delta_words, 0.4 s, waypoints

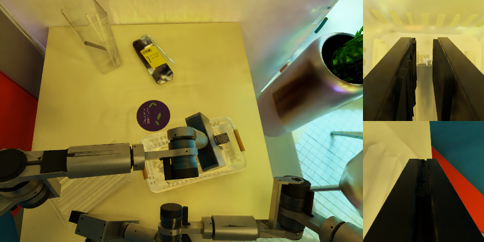R -264 685 -53, -90 41 16, -40 -91 7, 0. L 142 672 149, 42 90 12, 30 -1 -95, 11. Camera 750, 4 94 32, 100 -5 0

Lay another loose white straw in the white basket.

R right 1 down 2 away 2 tipright 1 L down 11 tipaway 0 close 1
